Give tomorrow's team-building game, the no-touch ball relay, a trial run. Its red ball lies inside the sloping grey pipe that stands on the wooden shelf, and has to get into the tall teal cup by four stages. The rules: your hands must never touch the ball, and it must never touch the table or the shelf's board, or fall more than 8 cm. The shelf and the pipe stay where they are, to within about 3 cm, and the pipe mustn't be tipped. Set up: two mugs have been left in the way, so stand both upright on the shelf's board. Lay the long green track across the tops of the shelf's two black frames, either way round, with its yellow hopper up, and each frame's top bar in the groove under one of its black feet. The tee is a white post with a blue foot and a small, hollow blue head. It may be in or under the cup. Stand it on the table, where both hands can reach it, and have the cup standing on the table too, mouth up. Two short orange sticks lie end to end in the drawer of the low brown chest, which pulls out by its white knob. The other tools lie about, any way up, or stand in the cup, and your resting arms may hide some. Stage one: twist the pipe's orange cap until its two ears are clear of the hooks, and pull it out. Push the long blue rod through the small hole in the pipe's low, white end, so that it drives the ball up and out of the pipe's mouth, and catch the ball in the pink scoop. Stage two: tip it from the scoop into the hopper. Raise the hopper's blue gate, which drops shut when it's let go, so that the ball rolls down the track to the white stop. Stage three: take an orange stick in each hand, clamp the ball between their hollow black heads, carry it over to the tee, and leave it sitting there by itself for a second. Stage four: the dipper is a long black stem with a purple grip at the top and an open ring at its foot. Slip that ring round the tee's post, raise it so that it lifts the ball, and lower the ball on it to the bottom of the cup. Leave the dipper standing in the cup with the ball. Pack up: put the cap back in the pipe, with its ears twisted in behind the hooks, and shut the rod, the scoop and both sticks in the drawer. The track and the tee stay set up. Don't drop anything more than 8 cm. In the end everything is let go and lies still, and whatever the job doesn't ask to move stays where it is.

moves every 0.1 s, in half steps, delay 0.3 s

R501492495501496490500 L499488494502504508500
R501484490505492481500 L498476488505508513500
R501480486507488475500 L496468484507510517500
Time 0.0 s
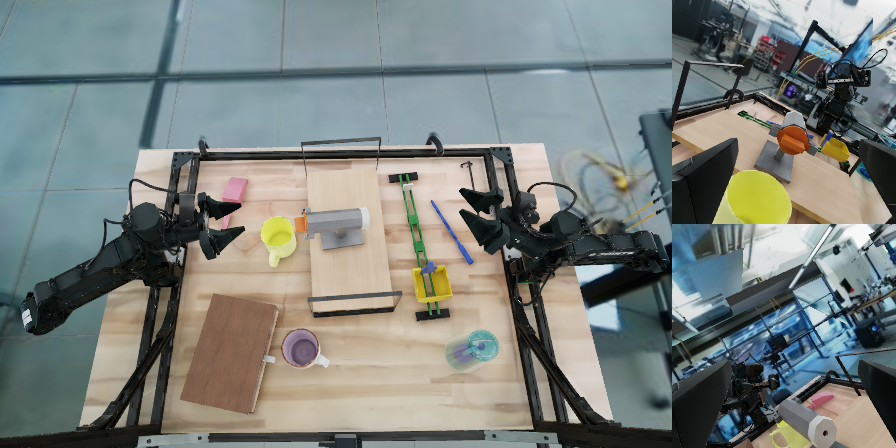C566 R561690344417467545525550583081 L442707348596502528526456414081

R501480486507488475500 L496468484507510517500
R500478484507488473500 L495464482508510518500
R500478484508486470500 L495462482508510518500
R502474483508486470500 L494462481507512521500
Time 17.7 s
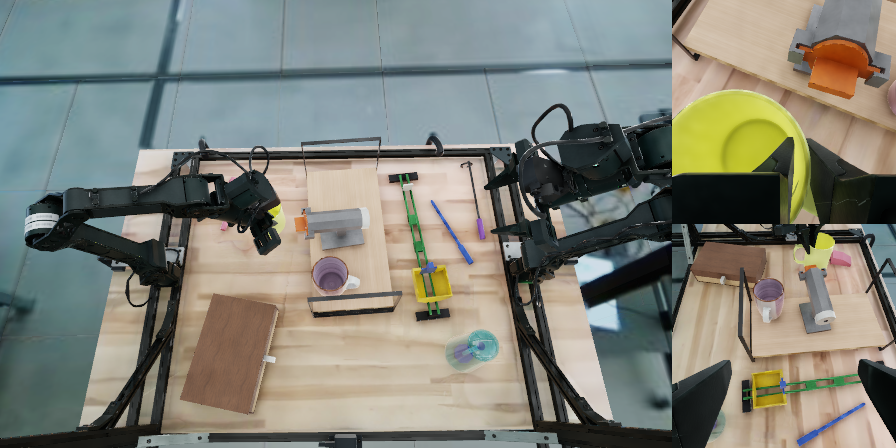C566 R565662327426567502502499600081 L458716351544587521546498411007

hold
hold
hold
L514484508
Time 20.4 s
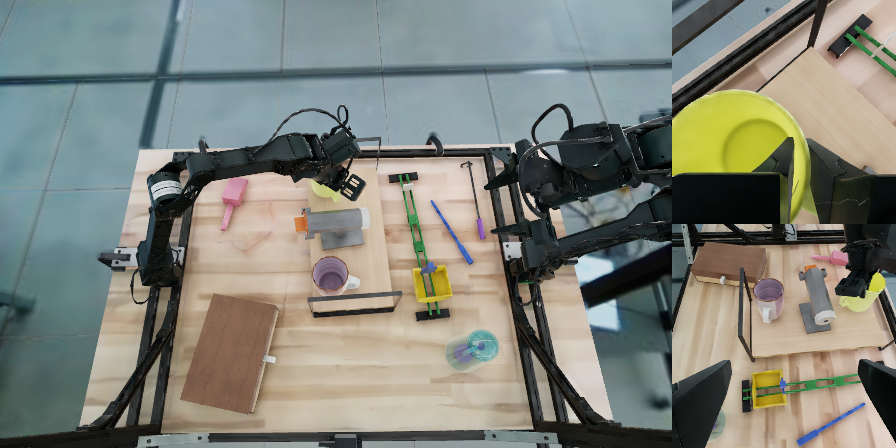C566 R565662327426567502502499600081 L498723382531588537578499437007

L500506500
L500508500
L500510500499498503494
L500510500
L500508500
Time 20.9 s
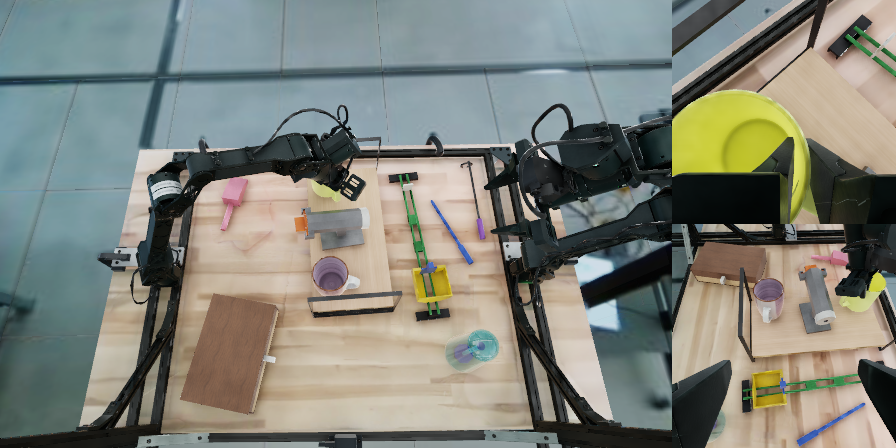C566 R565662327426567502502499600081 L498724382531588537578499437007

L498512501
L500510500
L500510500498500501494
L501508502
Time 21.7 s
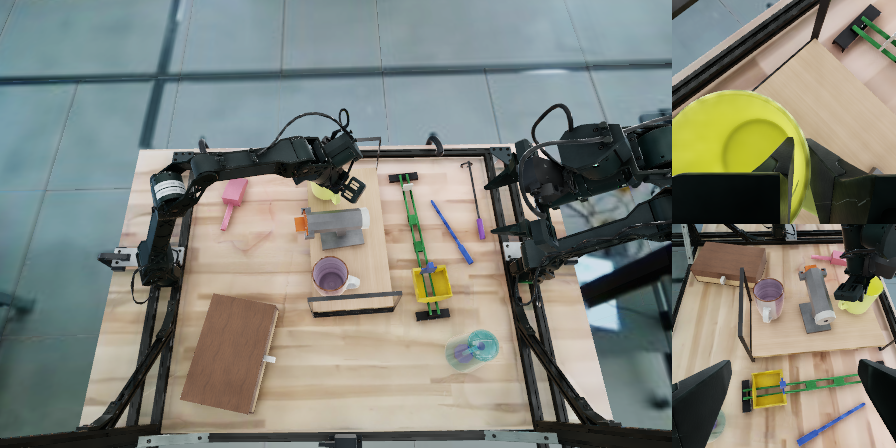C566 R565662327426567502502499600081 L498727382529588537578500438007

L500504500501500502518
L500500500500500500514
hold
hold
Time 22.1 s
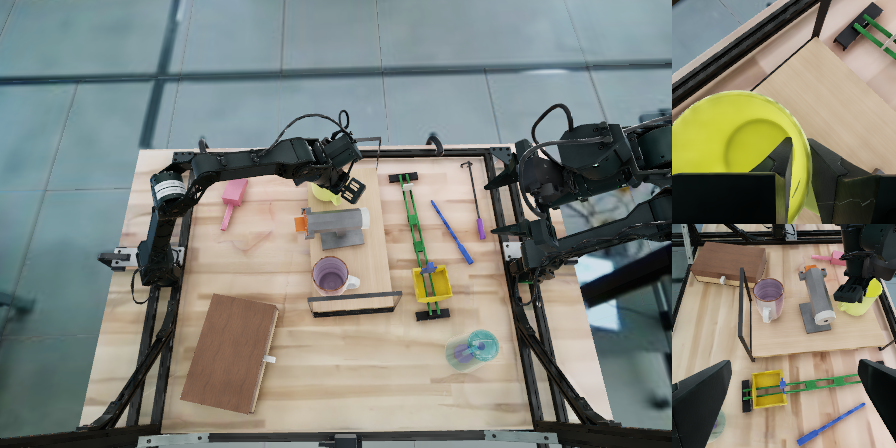C566 R565662327426567502502499600081 L498728383529588537578500438016

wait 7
L493482492
L486464483
L485454478
L486458483
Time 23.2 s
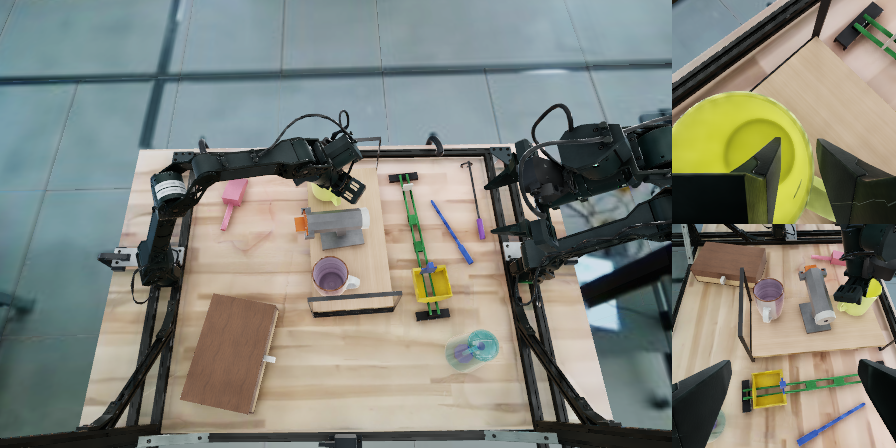C566 R565662327426567502502499600081 L498728382529589537578500438024

L492476491
L498492497
hold
hold
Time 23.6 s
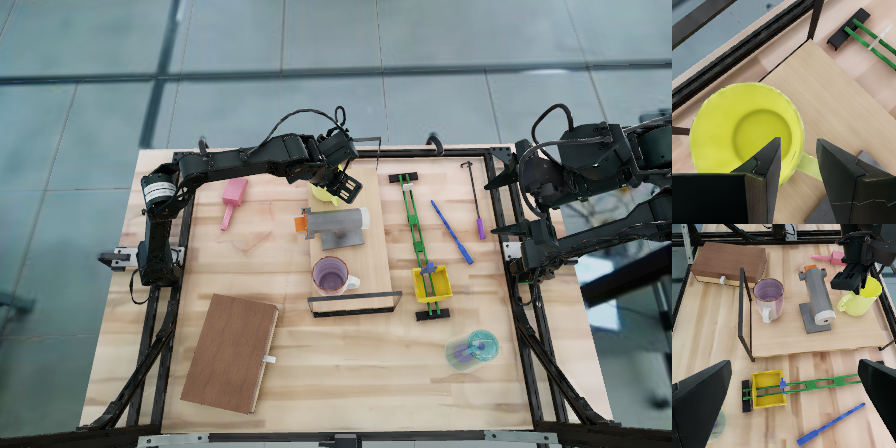C566 R565662327426567502502499600081 L495720379529588536578500438024

hold
R500502500501498497500
R497506502502496496500
R490510503504494495500
R483516503509490492500
R479522503512488489500
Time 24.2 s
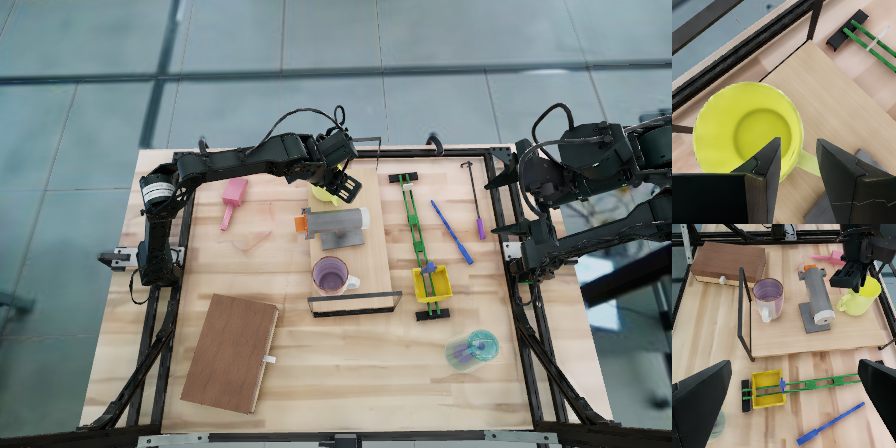C566 R566662327426567502502499600081 L495720379529588536578500438024

R476528507513484486500
R473534509513482483500
R472538511515478482500
R470544512514474480500
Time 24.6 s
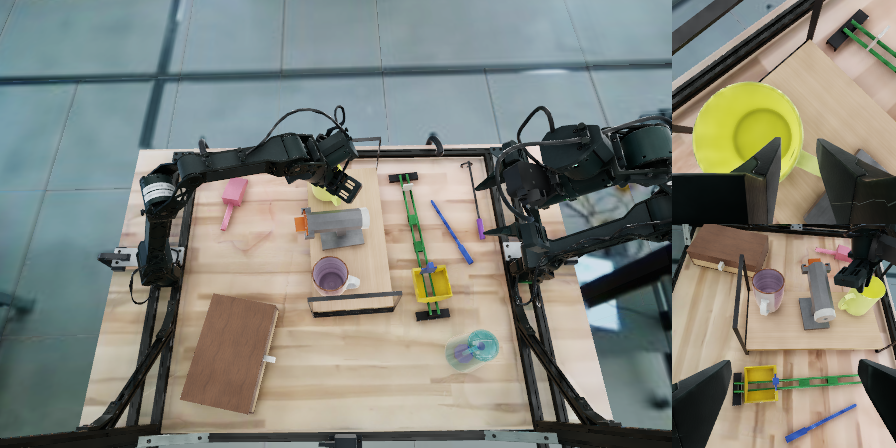C566 R562666329431573502494491599081 L495720379529588537578500438024

R468548516513474479500
R468552516513470479500
R470556520512468477500
R471560521510464478500
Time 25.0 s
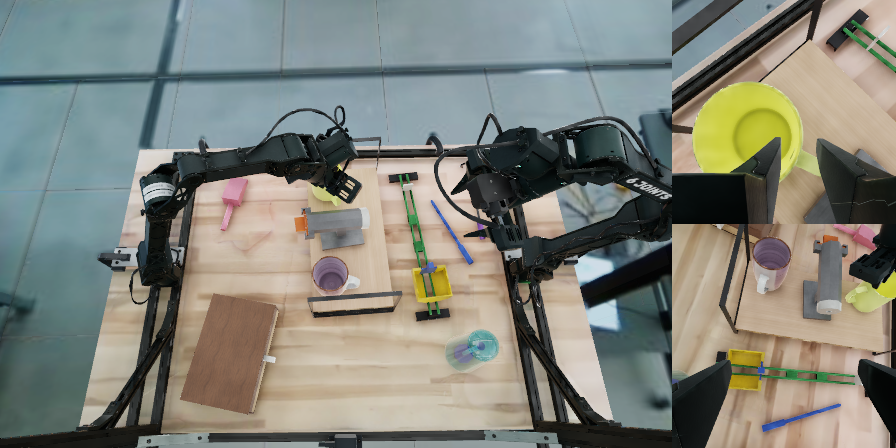C566 R555674331442582499477485596081 L495720379529588537578500438024

R473564522508462477500
R474566524506460478500
R477568525502460480500
R482570524500458479500
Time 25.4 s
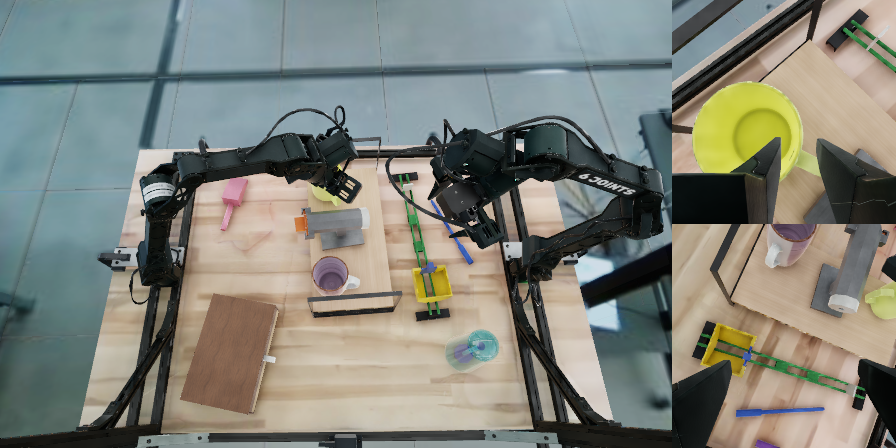C566 R549685336456590494453484587081 L495720379529588537578500438024

R487572526496458481500
R492572526493458483500
R493572525489458485500
R497572523487460489500
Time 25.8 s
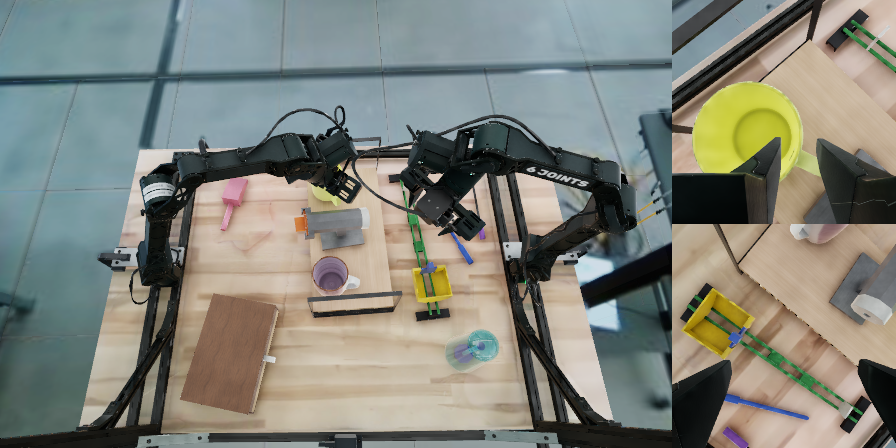C566 R545701342475595483426493567081 L495720379529588537578500438024

R501570522486460492500
R505568520483462494500
R506564519482464497500
R509564516480466498500
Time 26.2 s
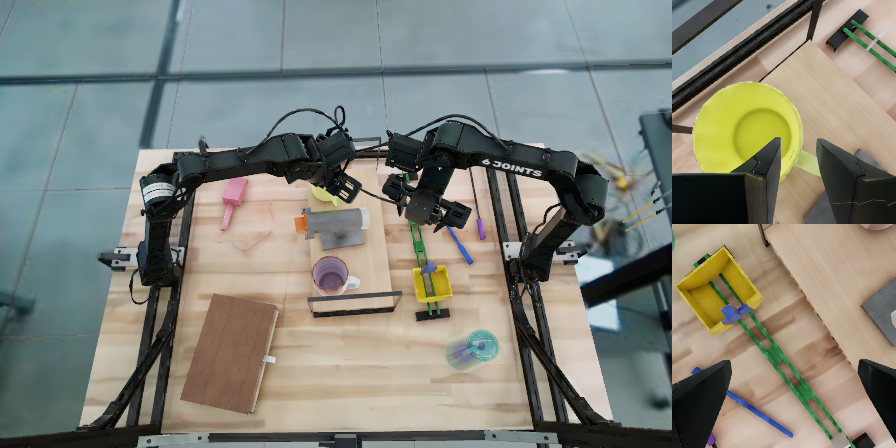C566 R544715347490595469410505544081 L495720379529588537578500438024

R511560515479468500500
R511556512479470503500
R513552511478474506500
R514548508480476505500
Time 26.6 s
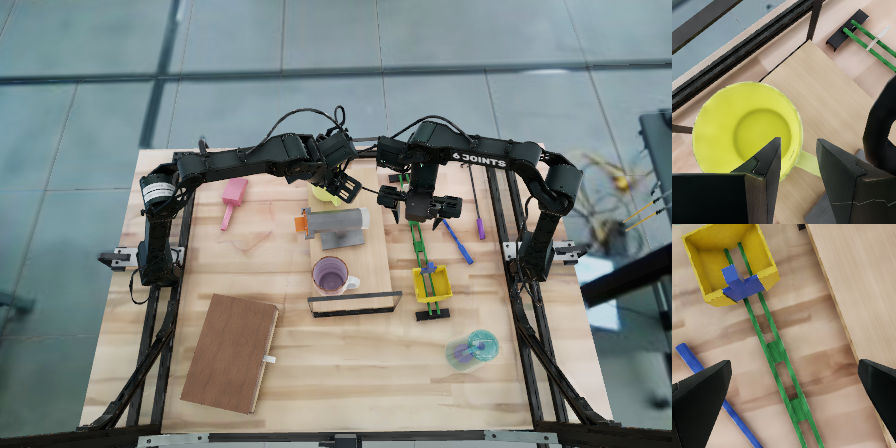C566 R545727351499590457403510523081 L495720379529588537578500438024

R515542505481478506500
R512538505482480508500
R514534504483484507500
R511530503485488506500
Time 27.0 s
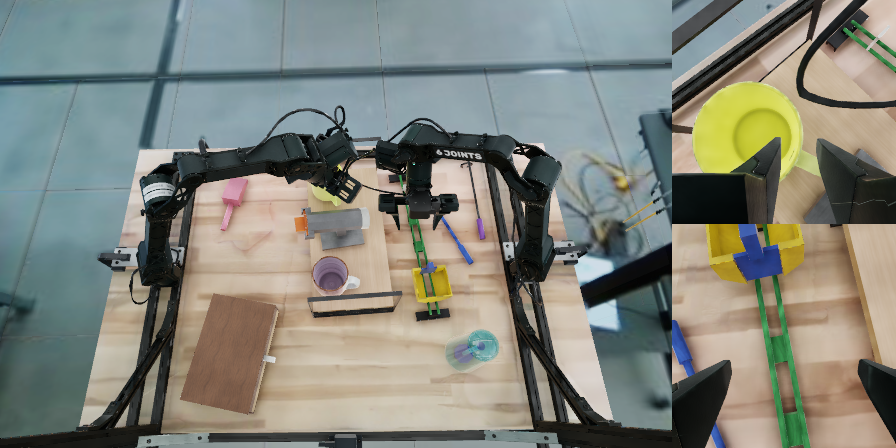C566 R547737354505583444400509504081 L495720379529588537578500438024

R510524501487490505500
R507518500490492506500
R504514500494494506500
R504508500
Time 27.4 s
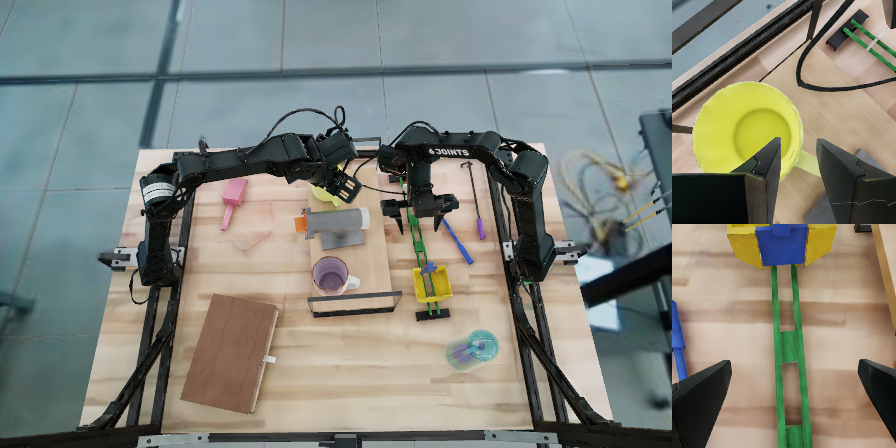C566 R550744355507577436400503492081 L495720379529588537578500438024

R503504501
hold
hold
hold
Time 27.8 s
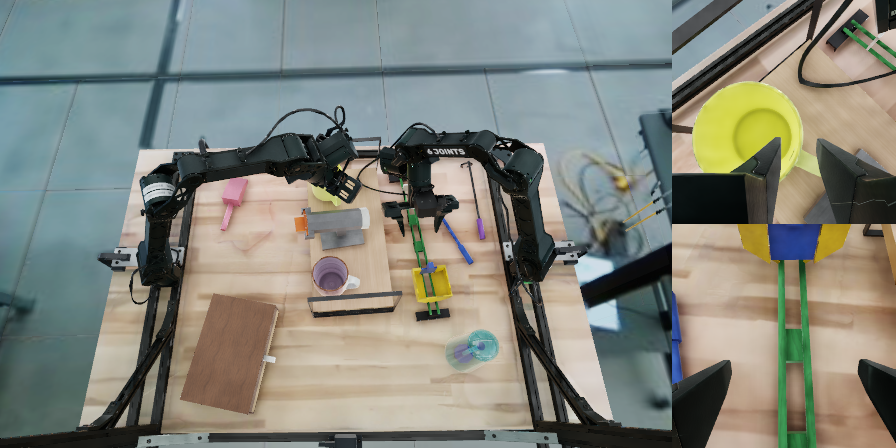C566 R551746355508574434401500489081 L495720379529588537578500438024

hold
L495484515502496496500
L491468528503492494500
L483444547506488487500
L476432555509486483500
L469424559511484480500
L467422560511484480500
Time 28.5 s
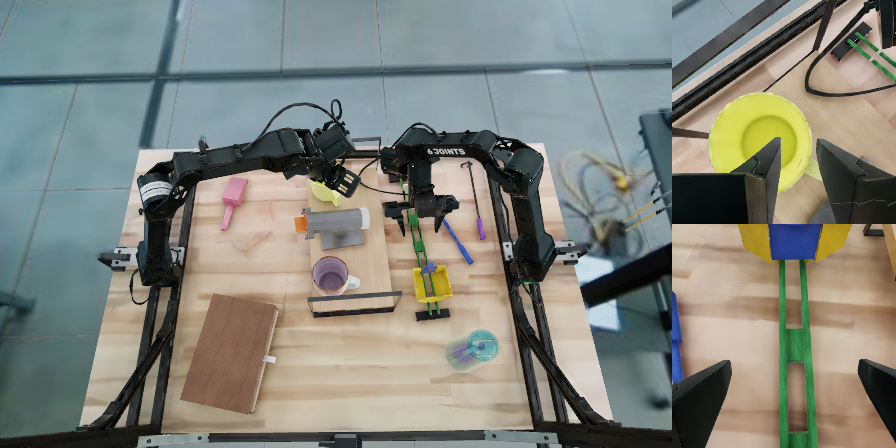C566 R551746355508574433401500489081 L494716382530587539580499440024

L461422557511484482500
L458424556512484484500
L459432549512486484500
L461438541510488485500
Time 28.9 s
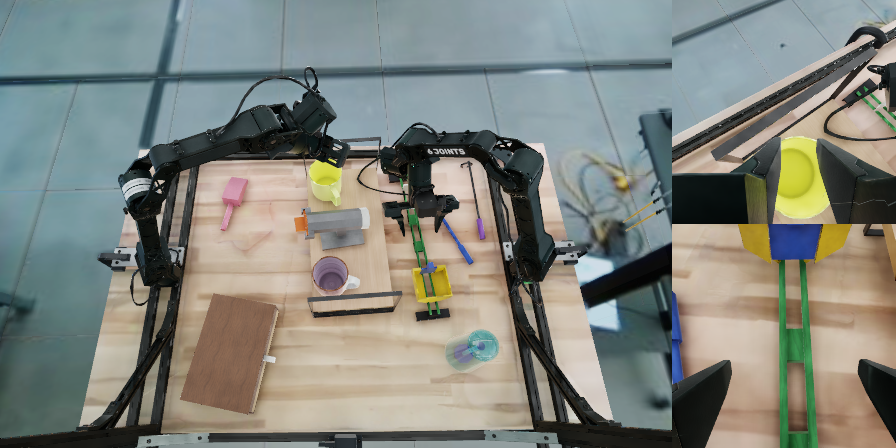C566 R551746355508574433401500489081 L488701394536579549586492449024

L470452529507490489500
L474462524507492492500
L487480510504496495500
L495492503
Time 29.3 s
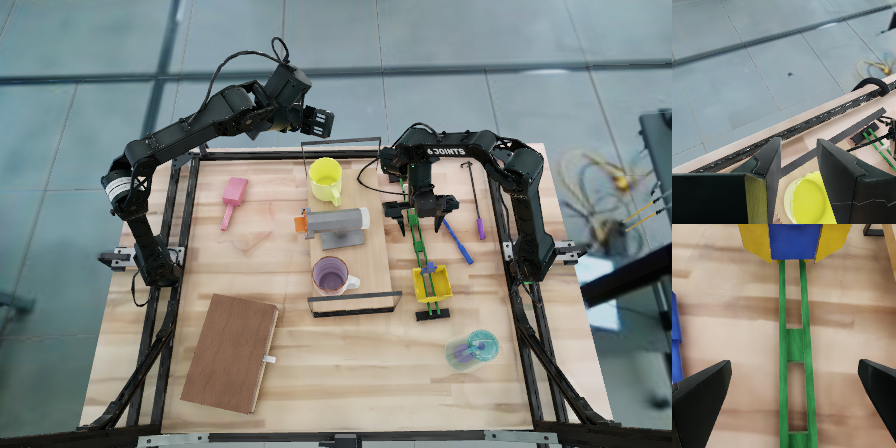C566 R551746355508574433401500489081 L481688403539572558589487457024

hold
hold
hold
R499508494498500501476
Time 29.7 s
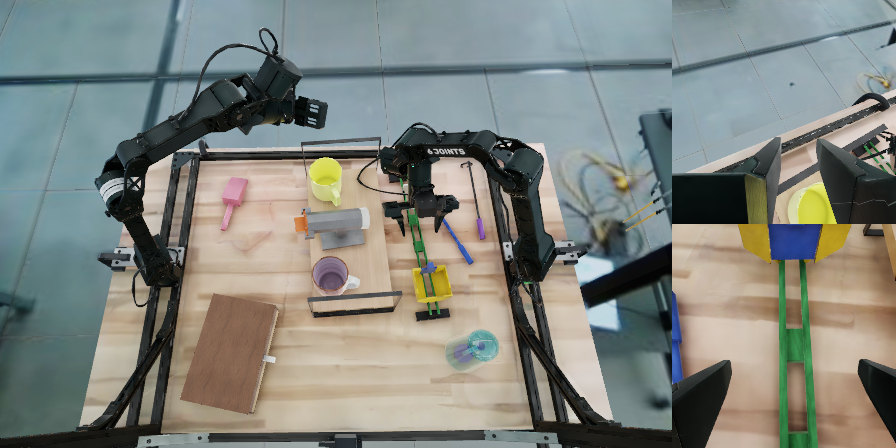C566 R551746355507574433401500489081 L478684405539569561590485459024

R499516487498498501476
R502520483500498500480
R501522481500500500493
R502520483
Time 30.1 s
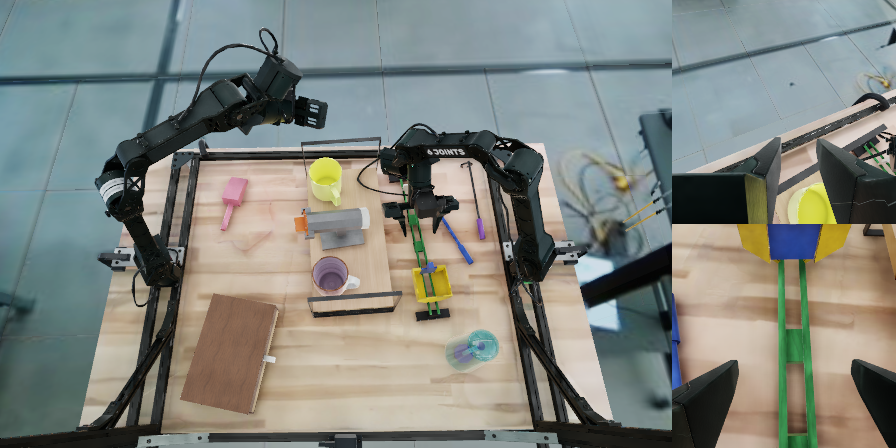C566 R551747354507574433401500489066 L478684405539569561590485459024

R502520483
R502520483
R502520483
R501516486
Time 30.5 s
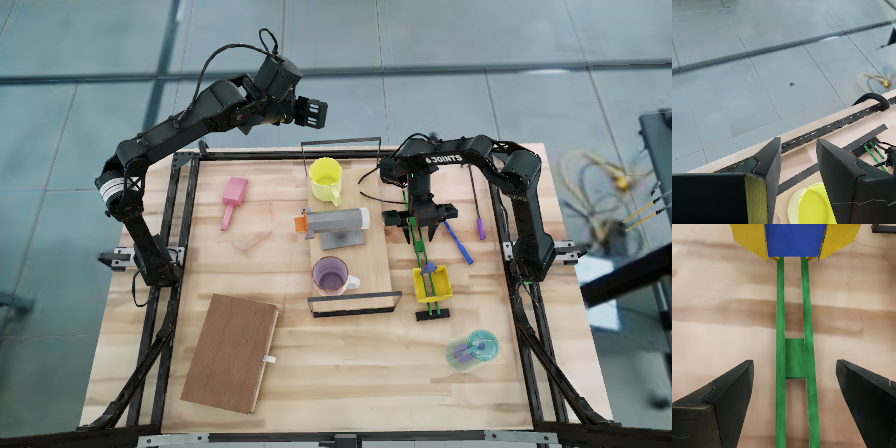C566 R551752350507574433401500488052 L478684405539569561590485459024

R503514489
R503508494499498498460
R501502497499500498460
R500500500500500500460
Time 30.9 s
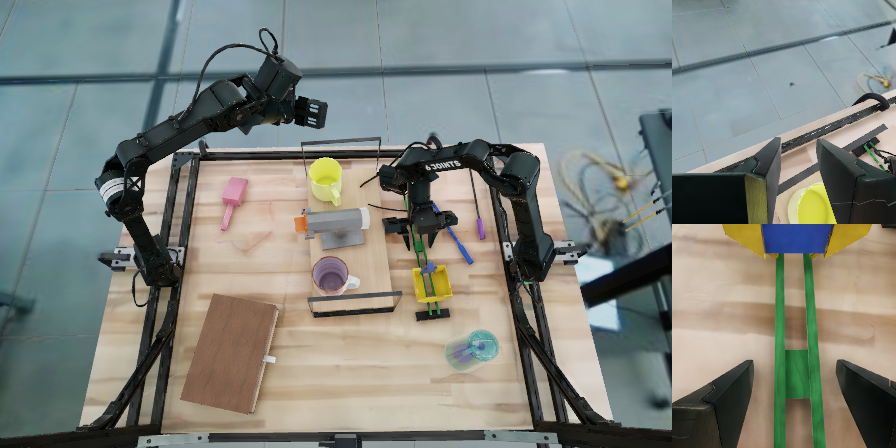C566 R551755347507574433401499488052 L478684405539569561590485459024

R500500500500500500475
R502500499500500500475
R500500500500500500475
R501480502
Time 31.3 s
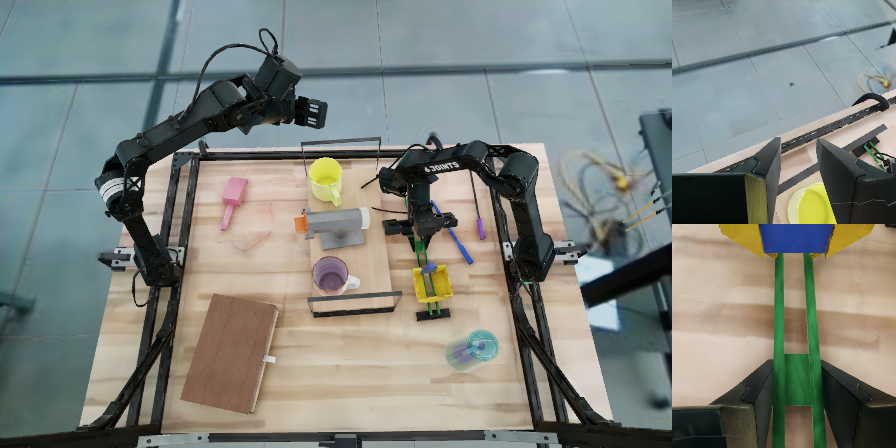C566 R551756347508574433401500488026 L478684405539569561590485459024

R501460502
R501436513504512500490
R503422526508522498490
R503426537510532494490
R500434541510536494490
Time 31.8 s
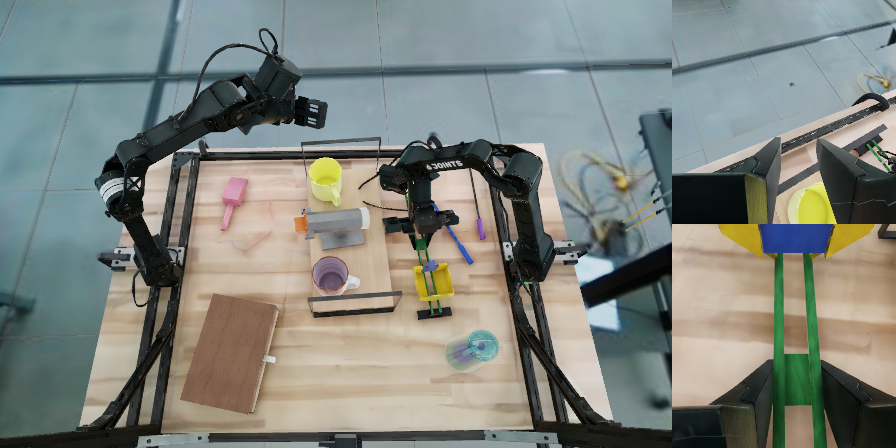C566 R551751347507574433401500489026 L478684405539569561590485459024

R493440536510540494490
R487442530509540495490
R481444520507540496490
R476444514507540496490
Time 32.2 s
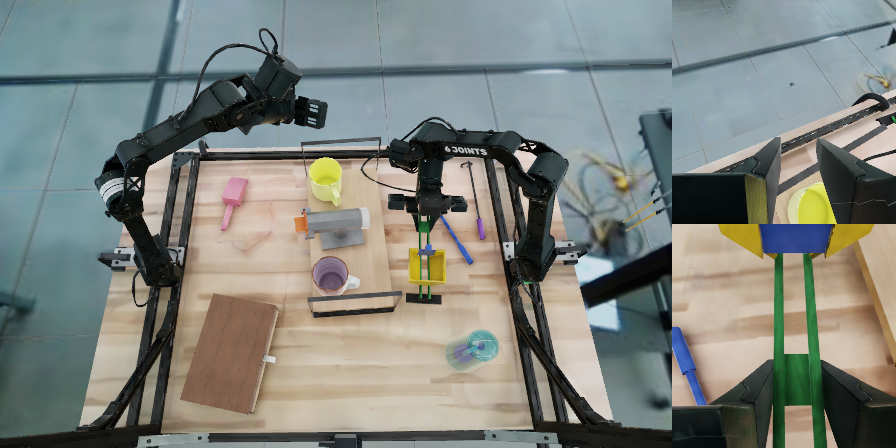C566 R552737354496578438401504511026 L478684405539569561590485459024

R474444510505540497490
R473444509505540497490
R473444509505540497490
R472444507506538499490
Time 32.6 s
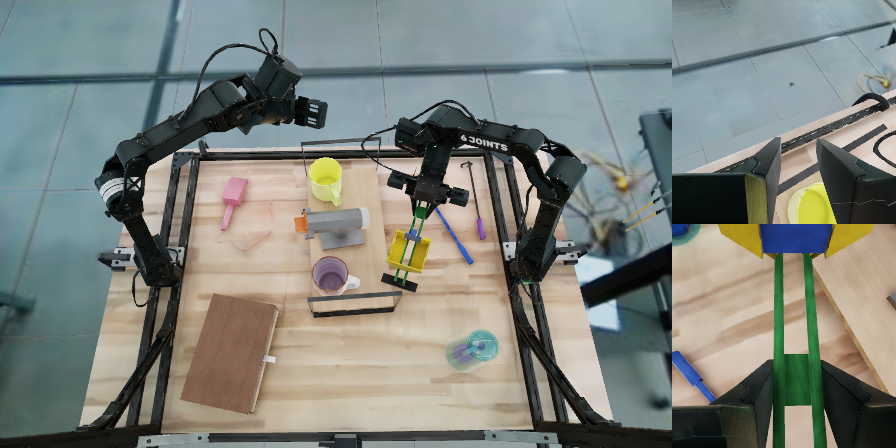C566 R548726358483582445408506538026 L478684405539569561590485459024

R472444507506540499490
R471444505506540499490
R470446503504540500490
R471446502504540500490
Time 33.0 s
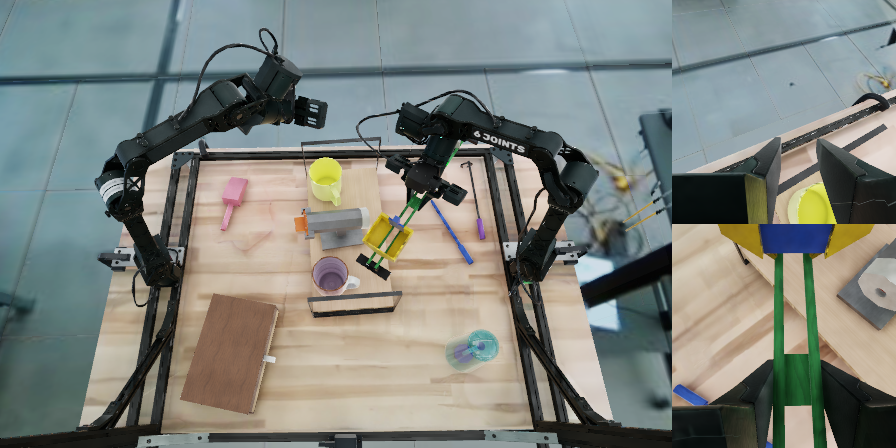C566 R543715358471584455422506562026 L478684405539569561590485459024

R473450501504542500490
R473452501504542500490
R472460504504540500490
R472464504504540500490
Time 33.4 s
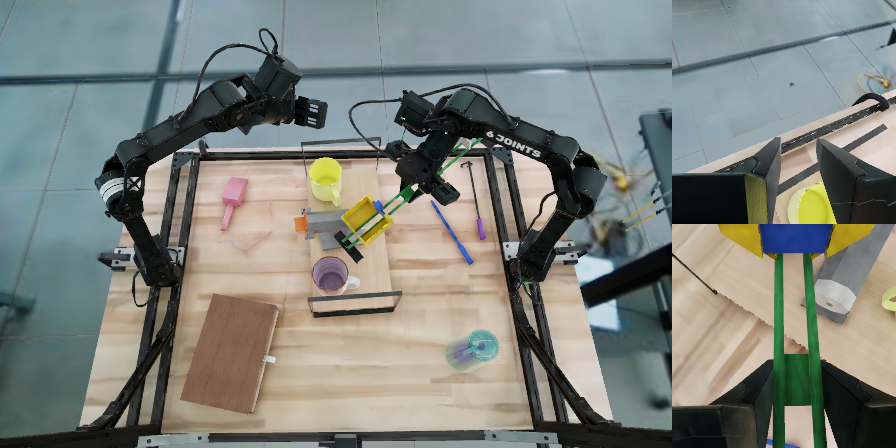C566 R537704358461586468442505581026 L478684405539569561590485459024

R473474506503540498490
R473480506503540498490
R482486505502528499490
R490492503502518499490
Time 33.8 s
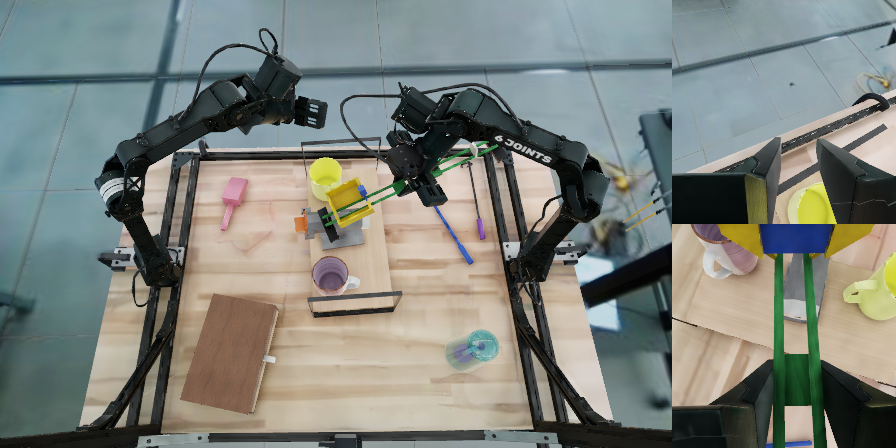C566 R531697358456588483467502594026 L478684405539569561590485459024

R492494502502512499490
R492496502502512499490
R494496501501510502490
R497496502
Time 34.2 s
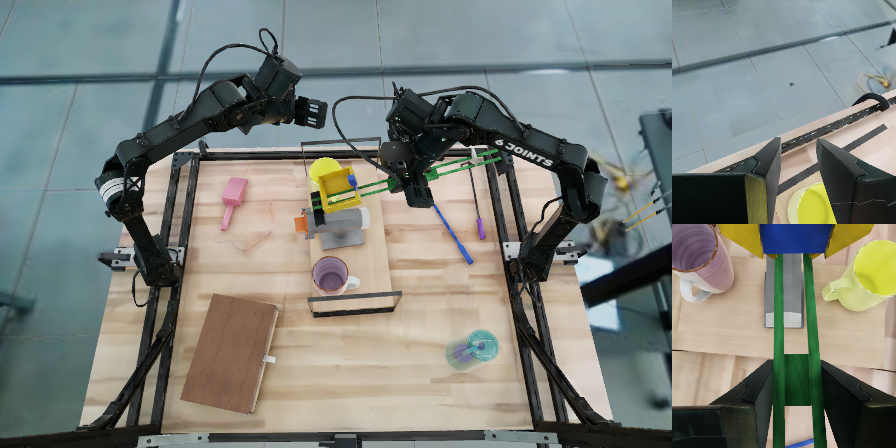C566 R528695359455589492484501599026 L478684405539569561590485459024

hold
hold
hold
R500500500501510497490
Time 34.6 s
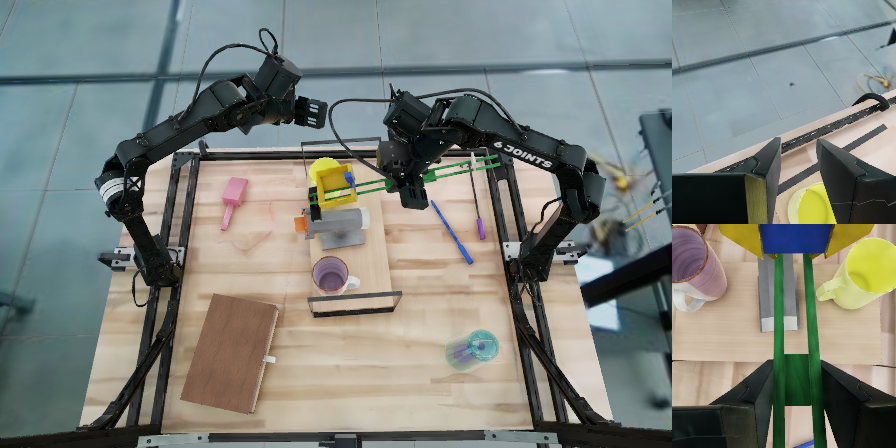C566 R527695359454589495490500600026 L478684405539569561590485459024

R502500499499520494490
R500504496498530492490
R501504497500536493490
R501504497500540493490
R502502499501542495490
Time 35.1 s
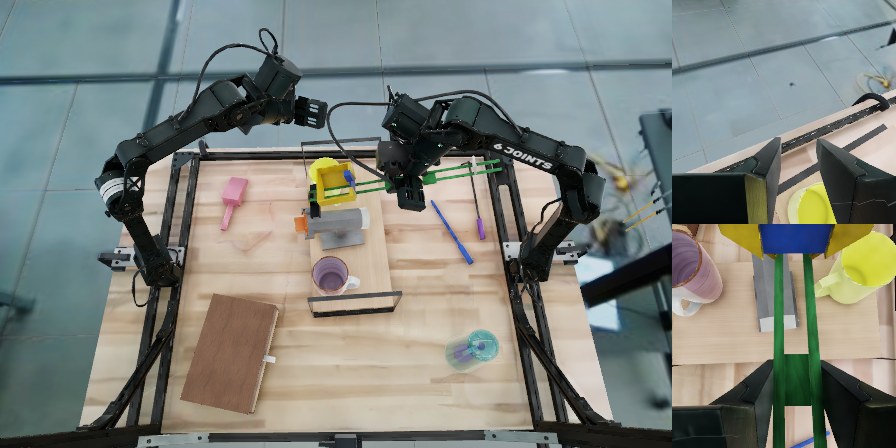C566 R527695358456590499499500600026 L478684405539569561590485459024

R502500499502542496490
R502500499503540498490
R501498497504540500490
R499498498504540502490
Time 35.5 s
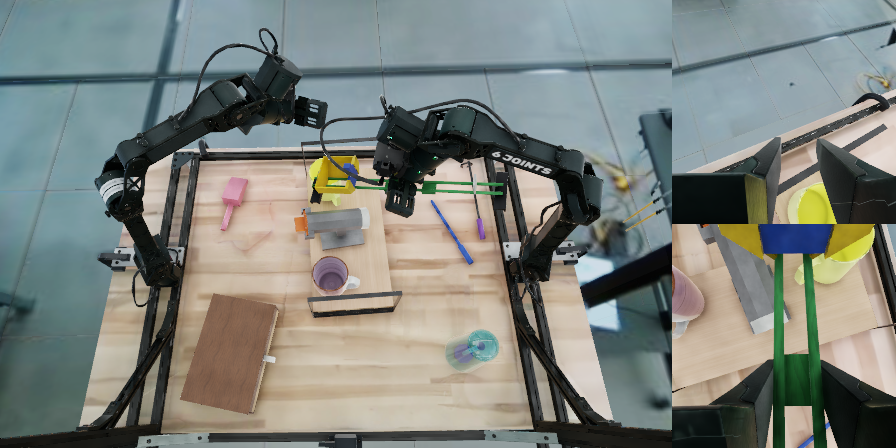C566 R526695357462592512526499597026 L478684405539569561590485459024

R500496500505540504490
R502494499506540506490
R499492498507540508490
R499490498508540509490
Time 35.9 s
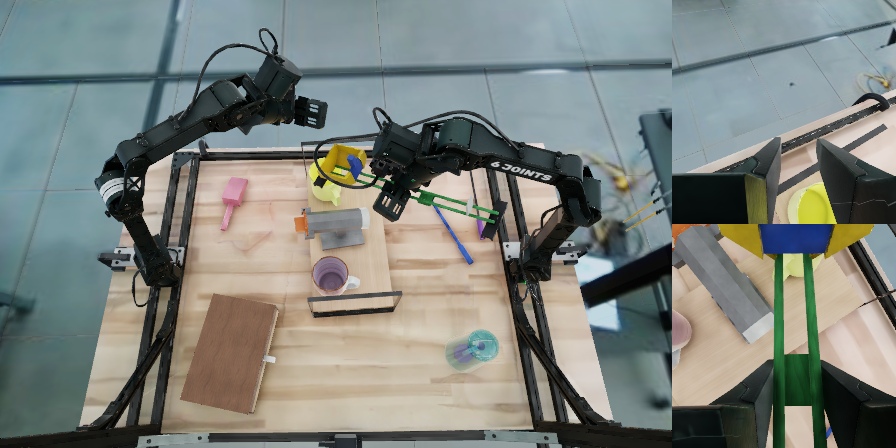C566 R526695356467591524551496586026 L478684405539569561590485459024

R498488497507538512490
R499488498507538512490
R500488496506536515490
R500488496507536517490
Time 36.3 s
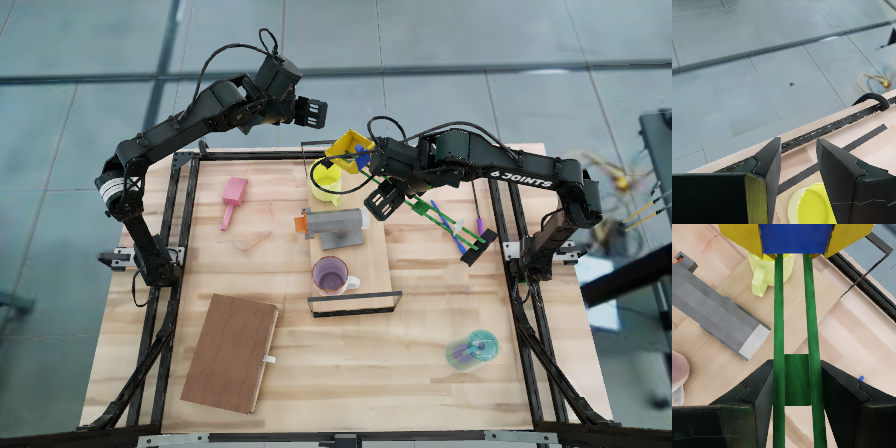C566 R525693355470588538573495568026 L478684405539569561590485459024

R500488496507532517490
R498484497507530517490
R499492498505518509490
R500498500502506503490
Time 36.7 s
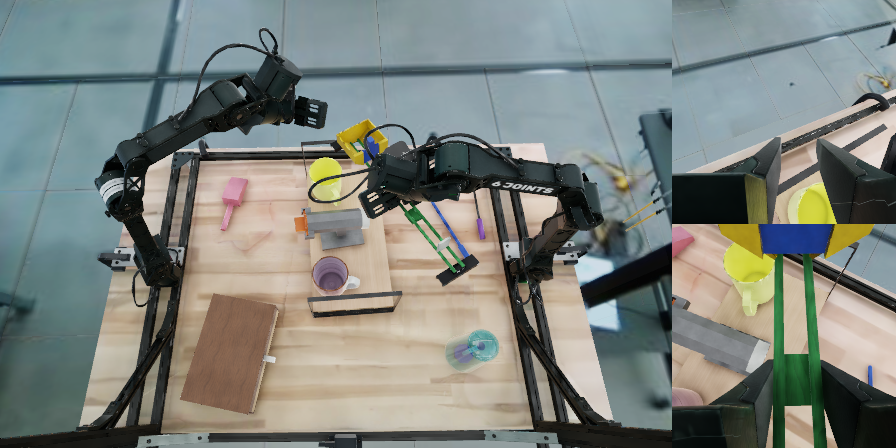C566 R524691354473582549588500548026 L478684405539569561590485459024

hold
hold
hold
R495508503501504497490
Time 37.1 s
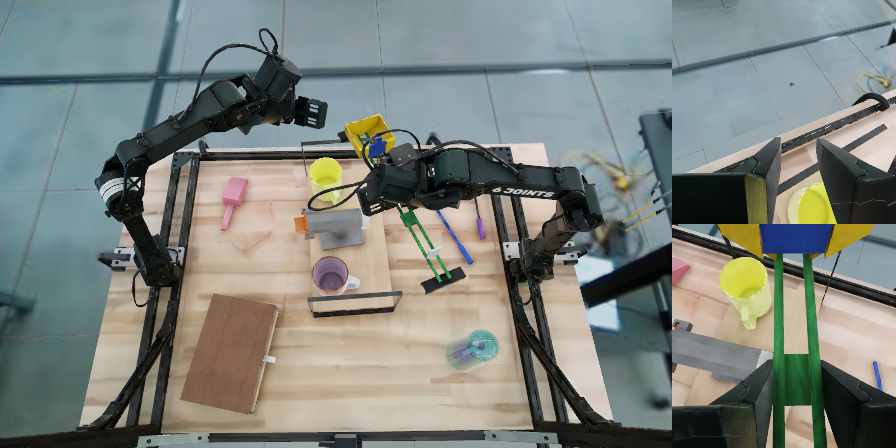C566 R524690354474579555592504538026 L478684405539569561590485459024

R478528510502516496490
R458554515504530495490
R446574519506540494490
R448582518509540495490
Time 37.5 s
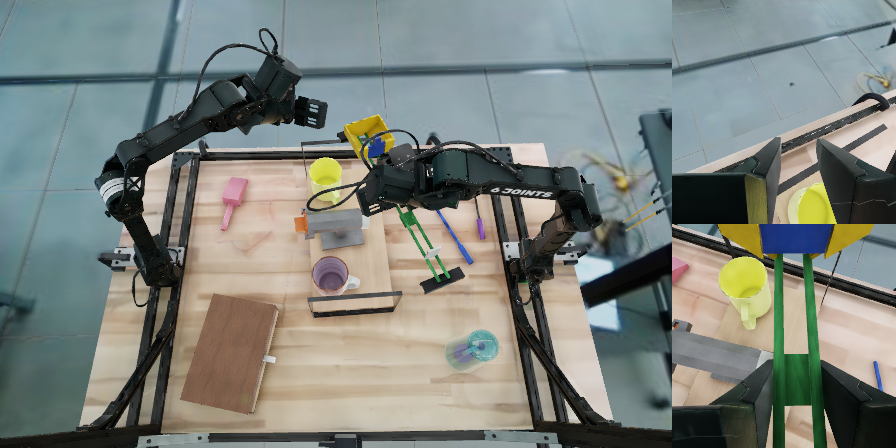C566 R523691354475579555593503537026 L478684405539569561590485459024

R458574515511532496490
R474550510508522498490
R489520504504508500490
hold
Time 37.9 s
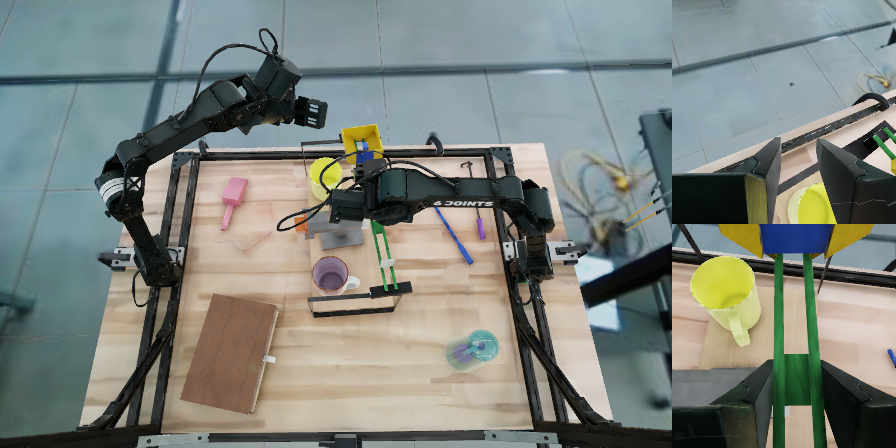C566 R513706358494577563599498512026 L478684405539569561590485459024

hold
hold
hold
hold
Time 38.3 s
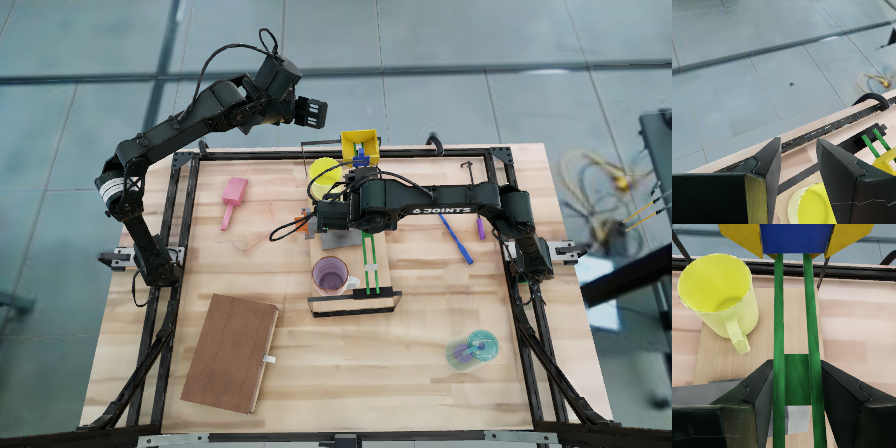C566 R510711359498575566600498506026 L478684405539569561590485459024

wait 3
R498508501
R497514502
R498518501
R498520501499498498490
R500518500
R499516498
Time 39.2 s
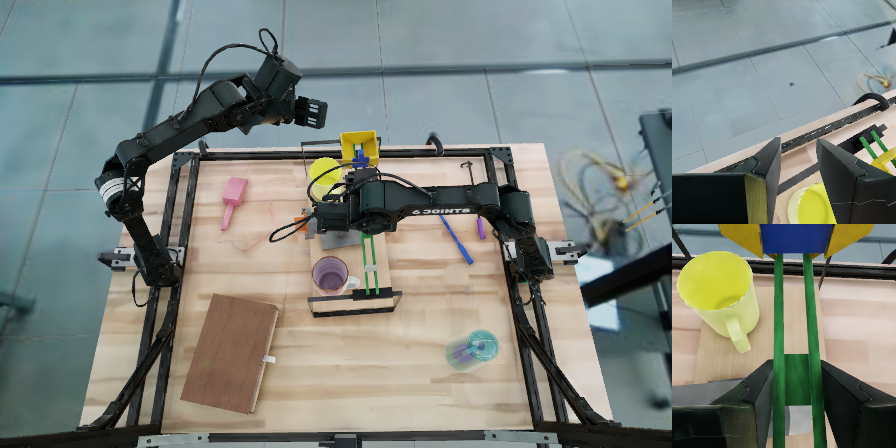C566 R510712359498575566600498506026 L478684405539569561590485459024

R500514500499500498514
R502512499499500498510
R502512499499500498508
R499504498
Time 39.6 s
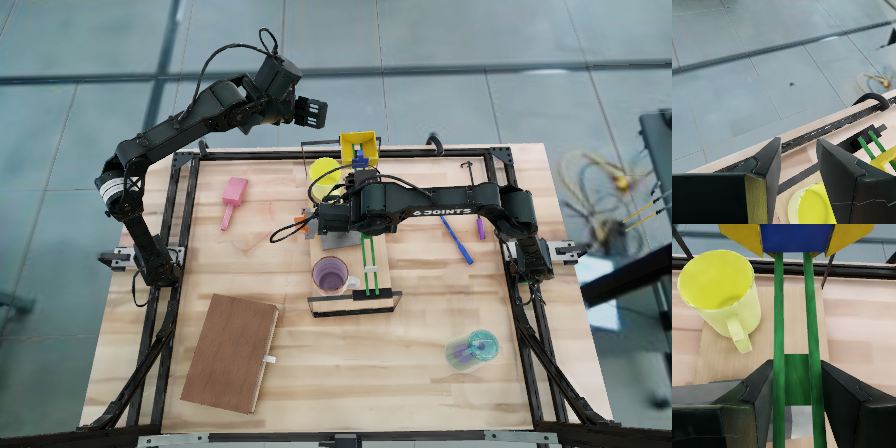C566 R510713359496574567600499507026 L478684405539569561590485459024

hold
hold
R500490493
R502480487
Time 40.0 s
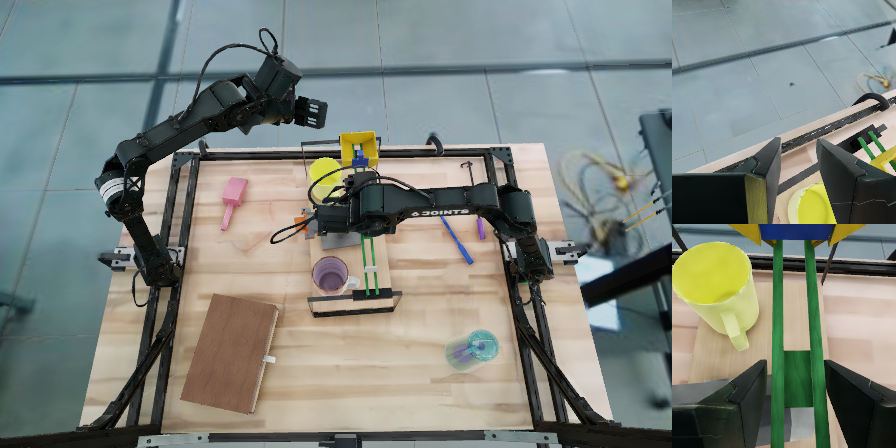C566 R510715359497575566600498507036 L478684405539569561590485459024

R501474481
R502472483
R500474484
R501476486
R500486491
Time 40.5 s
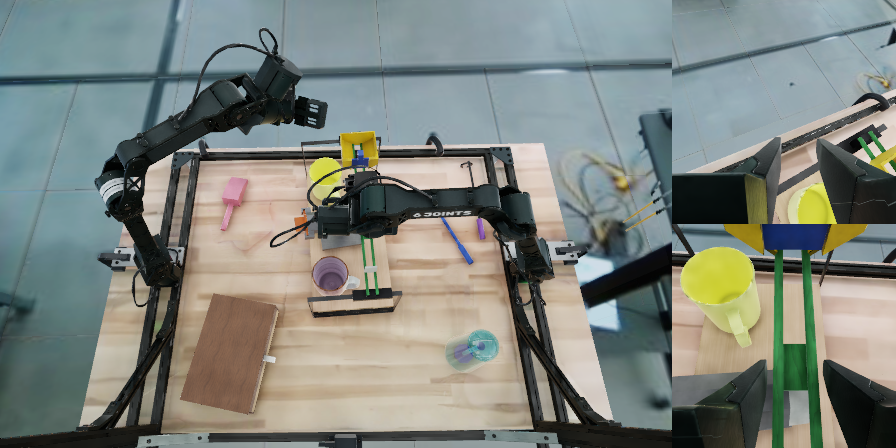C566 R510711356497575566600498507036 L478684405539569561590485459024

R501496497
hold
hold
hold
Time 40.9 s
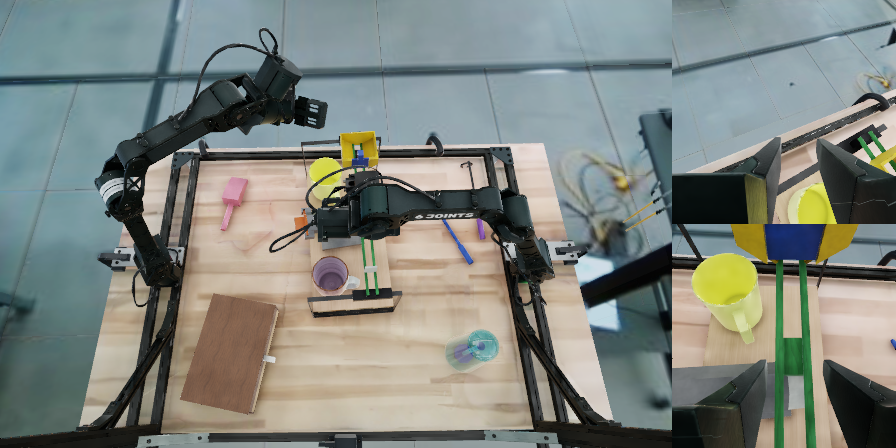C566 R510707354497575566600498507036 L478684405539569561590485459024

hold
R504500495
R513498486492500502500
R526496473485500506500
R543494459477502508500
R557496447472504511500
R570500437466504513500
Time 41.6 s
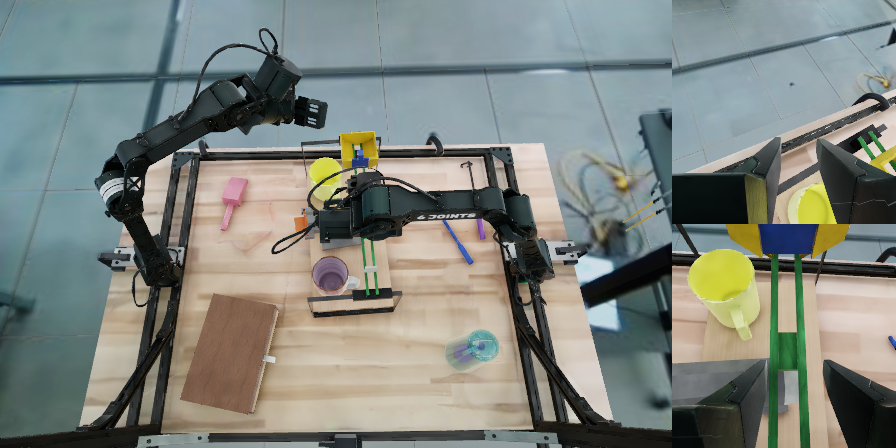C566 R512707352497577564600499507036 L478684405539569561590485459024

R582502430461502513500
R594508426459504512500
R599514423456504511500
R603520423455504510500
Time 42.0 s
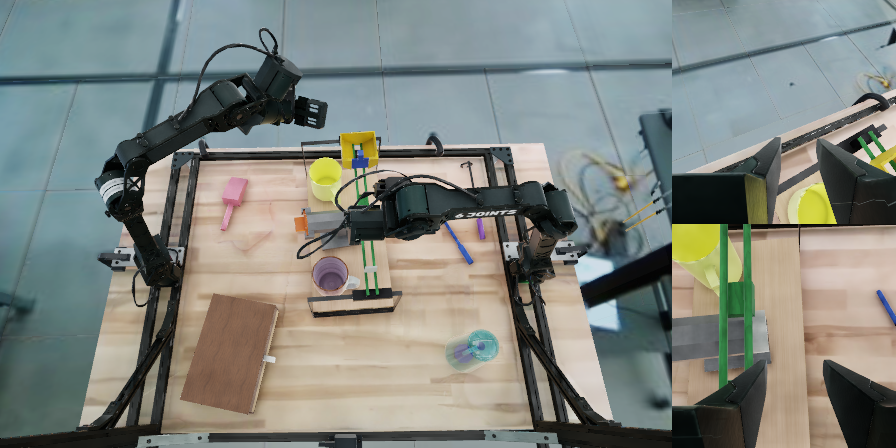C566 R524705342492588548600508503036 L478684405539569561590485459024

R604526424454502508500
R602532428456504507500
R596534434458502503500
R586534441462502501500
